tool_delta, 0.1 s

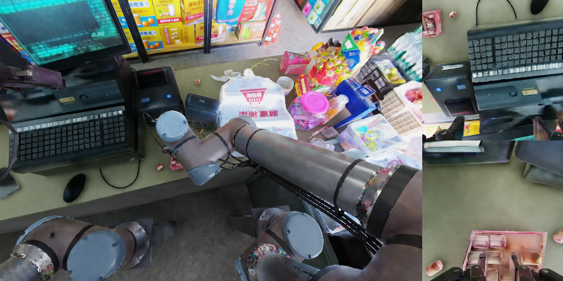R -84 675 240, -2 99 13, 99 0 17, 33. L -368 328 270, -5 86 51, -100 -1 -9, 87. Camera 766, 4 92 40, 100 -5 0

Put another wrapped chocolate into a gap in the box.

R517553477496500532508
